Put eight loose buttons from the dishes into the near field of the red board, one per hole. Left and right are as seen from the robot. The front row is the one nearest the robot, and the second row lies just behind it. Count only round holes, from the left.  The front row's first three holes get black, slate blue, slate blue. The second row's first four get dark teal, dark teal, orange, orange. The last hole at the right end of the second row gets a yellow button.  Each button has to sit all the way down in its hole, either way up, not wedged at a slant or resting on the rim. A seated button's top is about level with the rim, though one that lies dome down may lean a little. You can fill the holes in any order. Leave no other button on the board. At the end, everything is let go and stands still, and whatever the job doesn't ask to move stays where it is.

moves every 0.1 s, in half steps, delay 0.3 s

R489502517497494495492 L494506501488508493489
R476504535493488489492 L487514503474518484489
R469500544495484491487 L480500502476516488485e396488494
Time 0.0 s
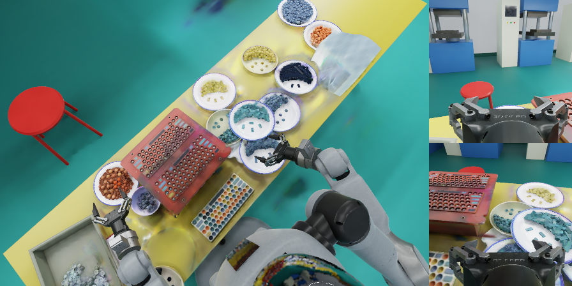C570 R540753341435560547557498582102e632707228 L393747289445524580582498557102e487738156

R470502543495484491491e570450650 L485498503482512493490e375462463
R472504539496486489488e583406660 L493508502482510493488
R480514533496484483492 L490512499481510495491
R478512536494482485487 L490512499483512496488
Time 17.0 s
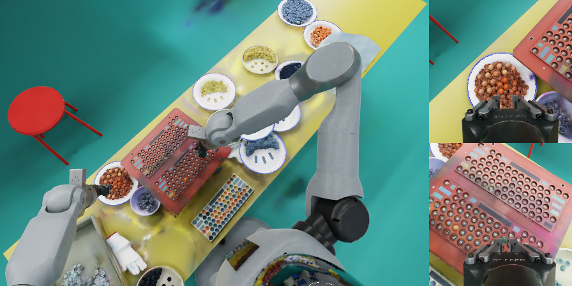C570 R471757327465593513514491599014e564627343 L384759297496593535600502505022e404635201

R452510398501502498490 L480550499501500498500e505516541
R460514414 L484538497
R474518444 L487516500
R481518461500500500490e466542500 L497504503
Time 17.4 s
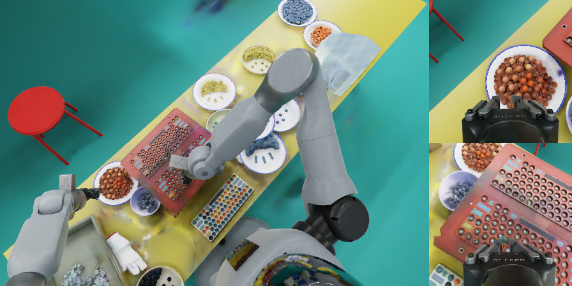C570 R460758305466593516517490598014e543627340 L376772296497594535600501505022e404640207

R493514481e485534506 L499498504e504492514
R499506489 L502498504e505492512
L500496503
L500496503
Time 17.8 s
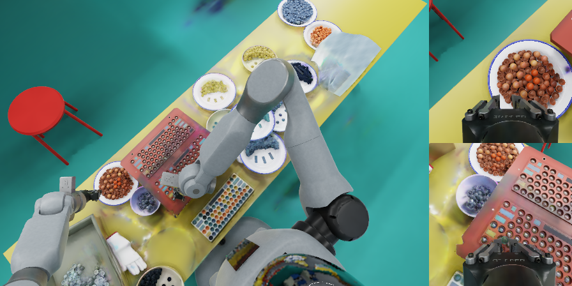C570 R456761297466593516518490598014e533632338 L375775295497594535600501506022e404642209

hold
hold
hold
hold
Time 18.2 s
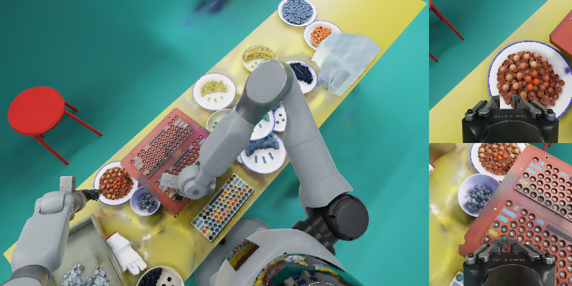C570 R456761297466593516518490598014e533633338 L374775296497593535600502505022e404641211

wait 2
R498512499 L502508510498524499500
R497524497 L502514517498546499500
R498524499 L487516518500550503500
R502518501e504534511 L483516514500550503500
R499510502e510532513 L487522513500542503500
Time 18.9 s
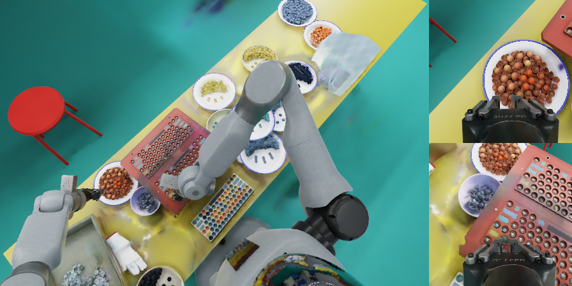C570 R455762296466593516517490598014e533634339 L377776297503594535600500492022e405642213

R500504500 L483524512500532503500
L488522505499516502500
L486518504
Re508516506 L492510501e495514493
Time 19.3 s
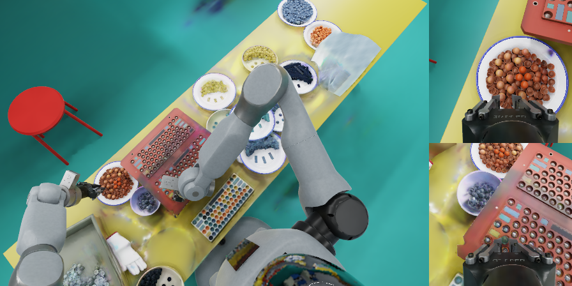C570 R455765296466593516517490598014e532639340 L376780301514594532591500458022e407648222

Re508516506 L496506499e495508491
hold
L497500497
hold
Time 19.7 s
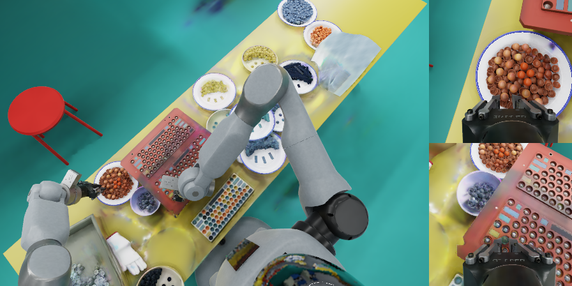C570 R455765296466593516518490598014e533640340 L375783302515594531589501454022e408653225

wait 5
R500500500500500500514 L500500500502500501485
R500500500500500500507 L500500500502500501485
L500500500500500500489
R501502496 L499500502500500500494
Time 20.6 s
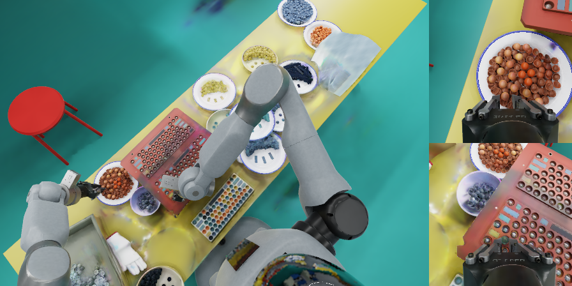C570 R455765296466593516518490598015e534641341 L374783302515594532589501455021e408653224

R501502496 L499500502500500500494
R501502496 L502502501500500500494
hold
hold
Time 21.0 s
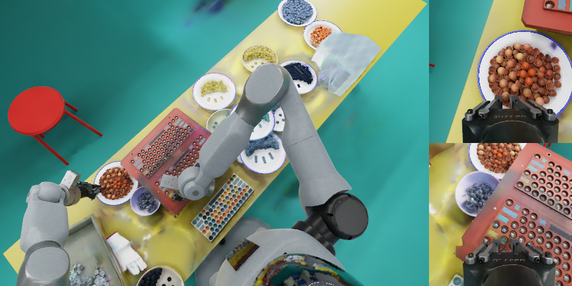C570 R455765297466593516518489598020e534641341 L374783301515594532589501455014e408653224

R503500503
R502498510
R504500514
R503500513
R500498503
R498498496e500516503
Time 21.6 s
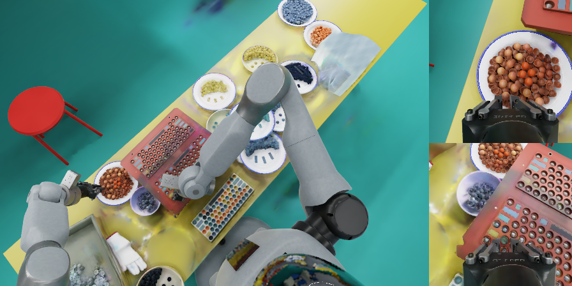C570 R455765297466593515517490598020e535641341 L374783302515594532589501455014e408653224

R498498496e502518504
R501498498
R505498507
R506498515
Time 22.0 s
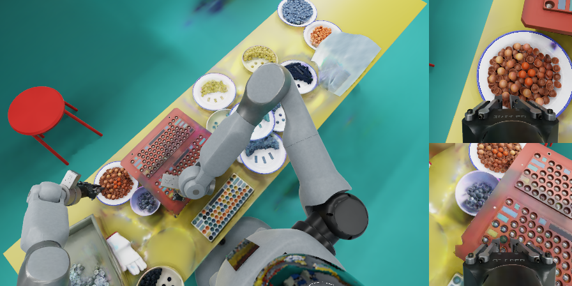C570 R455765297466593516518490598020e535642342 L374783302515594532589501455014e408653224

R503500515
R501502508
R499504504e502514504
R499506504e502518504
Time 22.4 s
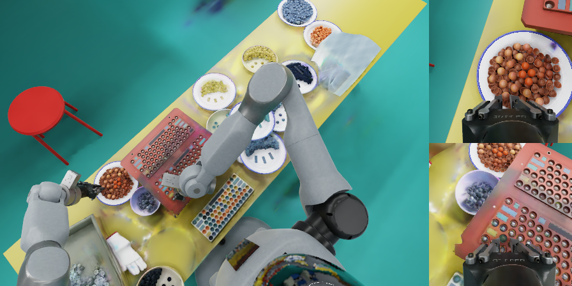C570 R456765298466593515517490598020e537643342 L374783302515594532589501455014e408653224

R499504504
R498504506
R498504506
R499504504
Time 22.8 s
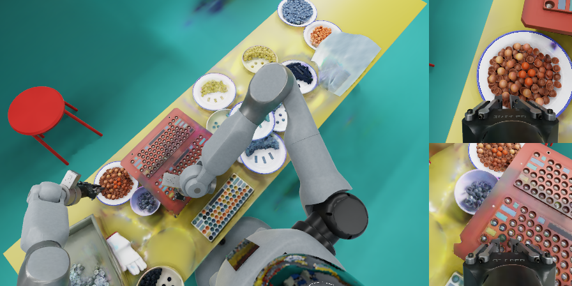C570 R456766298466593515517490598020e537644343 L374783302515594532589501455014e408653224

R499504504
R498504506
R498504506
R499504504
R497498503
R497494500
R499494504
R499496510
R499498510
R499502507
R501504506
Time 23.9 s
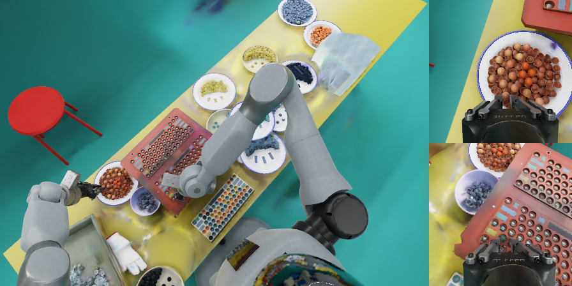C570 R456765298467593515517490598020e537644343 L374783302515594532589501455014e408653224

R499506504
R498504506
R498504506
R498502506
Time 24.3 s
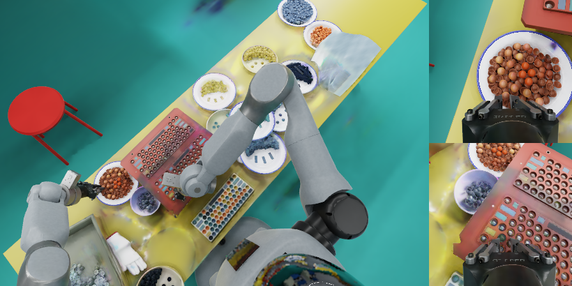C570 R456766298467593515517490598020e538644343 L374783302515594532589501455014e408653224

R498502506
R498504506
R498504506
R498502506
R498502506
R499498502
R497494497
R500484497
R503474497500500500500
R511482496493498502500
R517492496489496504500
R514500502494498501500
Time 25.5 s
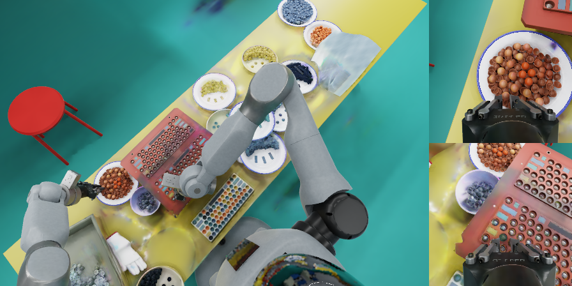C570 R457764297467593515517491598020e538644343 L374783302515594532589501455014e408653224

R506500505
R500498503
hold
R499498504
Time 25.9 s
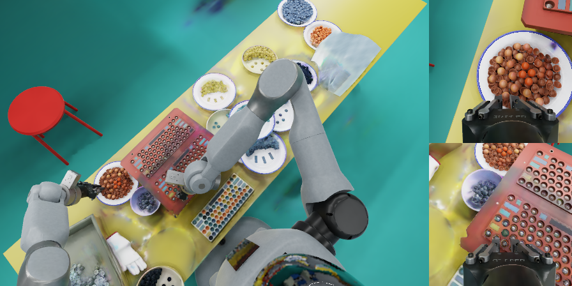C570 R459763296465593509515496599020e543643345 L374783302515594532589501455014e408653224

R499498504
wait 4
R515486513500504500500 L503472500
R530472523500508500500 L504446501
R561478548500512500500 L507408501
R585490563500514500500 L517388496500498500490
R602500574498518499500 L557400498500490500490e494418438
R605500574497518500500 L597424500500484500490e495428431
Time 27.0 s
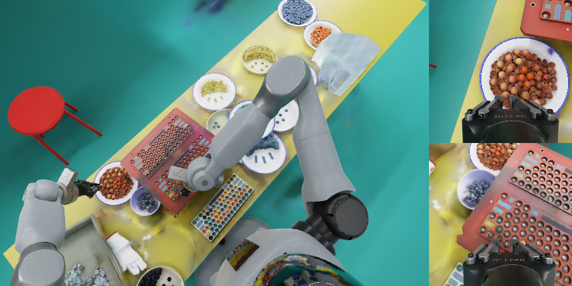C570 R463759300466593511519495598020e550641346 L374775302514594532589502455014e407647221

R607500578499518502500 L642468498501484498490
R608500577500520500500 L655494502501484498490
R608500574498520499500e644500464 L657508493500484497490
R605498574497520500500e646506450 L647502495500482500490
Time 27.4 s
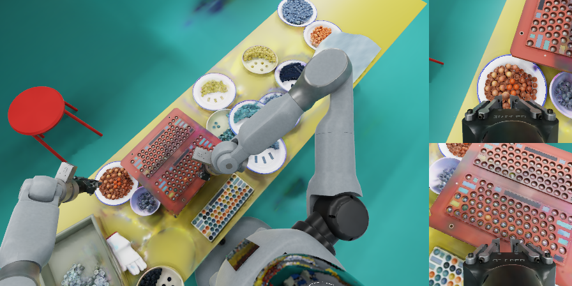C570 R486759318467593516532495595020e579639346 L388756303507594535594505468014e407632210

R599498575499518502500 L640502494500482500490e513474516
R591500568499518502500 L637502495500486500490e520470535
R572500555499516502500e598534441 L629502495499486502490
R555500546500512503500e573532449 L630502497500484500490
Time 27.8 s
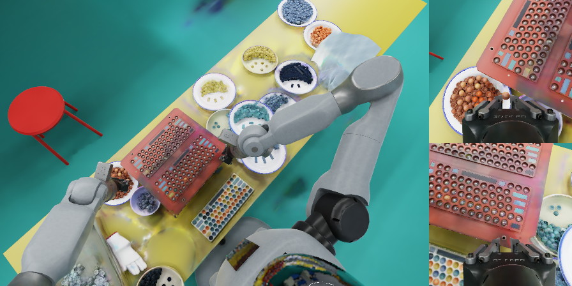C570 R505759332470594519542495590020e604641339 L412757303501593536598505482014e407628207

R546498538502510501500 L635502498502482501490
R541500535499510502500 L634504495499482502490e537492578
R539498535499508502500 L616510495499488502490e534500575
R540498536500508500500 L591512497500492503490
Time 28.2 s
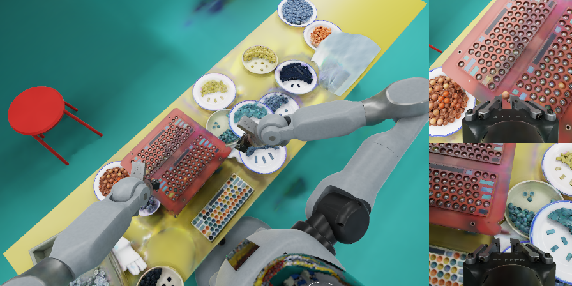C570 R519759342472593522550495586020e625647328 L437757303495593536600507497014e411625216

R545498540502510501500e492412491 L564518496500494500490
R547498544502510501500e471380497 L547516500501498498490
R561500546503508497500 L520510498e494526508
R558502543501508496500 L508502499e488524495
